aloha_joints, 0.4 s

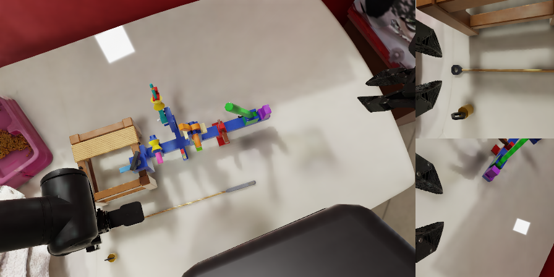R joints -93 -112 110 -127 -54 39 26, 315 -424 251, 39 29 -87, 60 -80 0, 43. L joints -98 43 -149 -125 63 60 9, 230 337 78, 0 26 -97, -100 3 0, 37. Camera 168 29 942, 23 -8 -97, -33 -94 0
[-1.702, 0.754, -2.601, -2.186, 1.092, 1.047, 0.161, 0.39, -1.631, -1.954, 1.924, -2.209, -0.950, 0.673, 0.448, 0.45]

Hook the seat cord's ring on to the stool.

[-1.658, 0.742, -2.603, -2.139, 1.070, 1.019, 0.162, 0.41, -1.634, -1.952, 1.955, -2.185, -0.964, 0.645, 0.420, 0.46]
